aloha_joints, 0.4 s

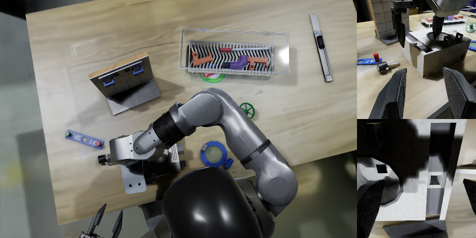R joints -109 -8 92 4 16 25 68, 198 86 63, 0 1 -100, 31 95 1, 81. L joints 51 35 21 -12 -45 -32 -71, 103 191 91, 67 -73 -14, -74 -67 0, 36. Camera 100 19 931, 15 -8 -99, -46 -89 0
[0.884, 0.613, 0.366, -0.208, -0.787, -0.564, -1.235, 0.44, -1.900, -0.140, 1.599, 0.067, 0.279, 0.431, 1.189, 0.99]

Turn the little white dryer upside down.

[0.884, 0.613, 0.366, -0.208, -0.787, -0.564, -1.235, 0.44, -1.869, -0.123, 1.632, 0.079, 0.252, 0.418, 1.158, 1.00]
